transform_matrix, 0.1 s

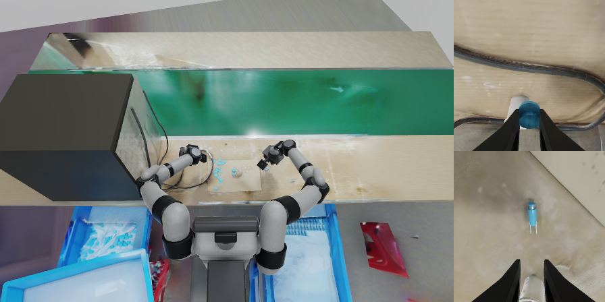R 499 -245 64, 2 0 -100, 71 71 1, 19. L 484 240 67, -5 38 -92, -100 -8 2, 16. Camera -193 -5 1337, 51 0 -86, 0 -100 0
right matrix: -0.709 0.705 0.020 0.499 0.706 0.709 0.000 -0.245 -0.014 0.015 -1.000 0.064; gripper: 0.019
left matrix: 0.064 -0.997 -0.052 0.484 -0.920 -0.079 0.383 0.240 -0.386 0.023 -0.922 0.067; gripper: 0.016

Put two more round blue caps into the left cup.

right matrix: -0.747 0.665 0.001 0.493 0.665 0.747 -0.006 -0.242 -0.005 -0.004 -1.000 0.045; gripper: 0.018
left matrix: 0.008 -1.000 -0.008 0.489 -0.888 -0.011 0.461 0.290 -0.461 0.004 -0.888 0.076; gripper: 0.001
